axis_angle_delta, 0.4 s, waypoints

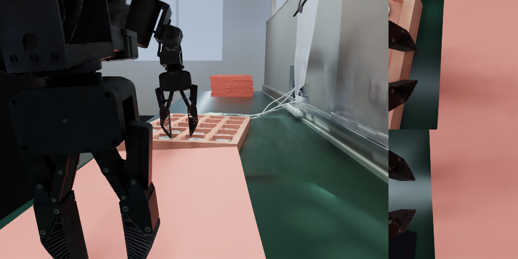R 209 -586 69, 8 9 -99, 100 0 8, 47. L 192 5 67, 9 -9 -99, -99 -8 -9, 47. Camera 314 -853 239, -10 98 -18, 100 10 0

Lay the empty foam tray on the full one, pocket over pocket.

right position: -0.3 -0.5 -0.4; rotation: -0.57 0.25 0.78 1.9; gripper: 4.7
left position: -0.3 -1.2 -0.4; rotation: 0.48 0.22 -0.85 2.0; gripper: 4.7
